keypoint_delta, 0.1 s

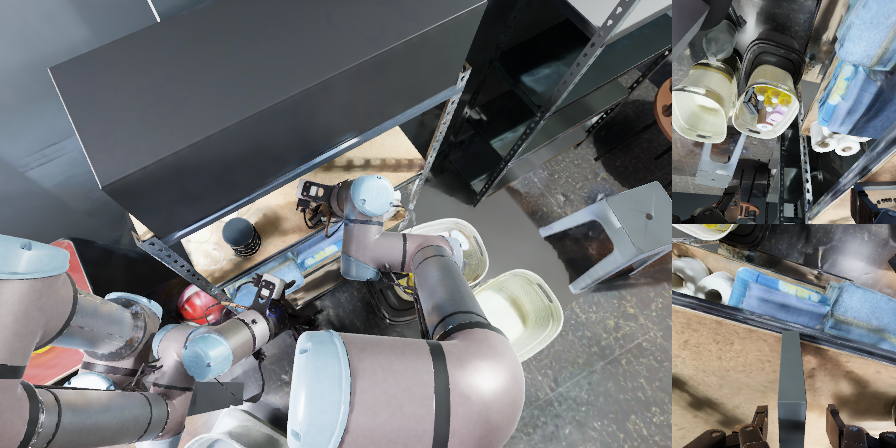R -40 955 421, -36 87 33, -67 0 -74, 50. L -67 965 192, 53 69 49, -68 0 74, 88. Camera 1057, 0 93 36, 100 0 0

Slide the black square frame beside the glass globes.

R516527485479478525473478519 L500500500503500497497500503
